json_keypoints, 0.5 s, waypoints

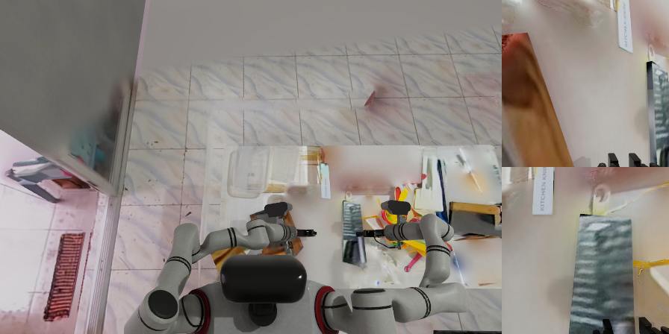R 239 -414 27, 11 36 -93, 1 -93 -36, 34. L 243 -204 43, 9 -64 -76, -6 -77 64, 16. Camera 52 21 1254, 36 0 -93, -2 -100 -1
{"right": {"points": [226.3, -456.5, 138.8, 239.1, -388.5, 37.1, 239.8, -439.1, 17.8]}, "left": {"points": [232.3, -126.6, 134.0, 242.0, -217.6, 54.2, 244.3, -190.0, 31.2]}}

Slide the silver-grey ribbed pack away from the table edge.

{"right": {"points": [233.0, -416.0, 127.7, 240.8, -338.1, 34.3, 244.1, -375.5, 13.3]}, "left": {"points": [232.1, -126.6, 133.7, 241.7, -217.6, 54.0, 244.0, -190.0, 30.9]}}
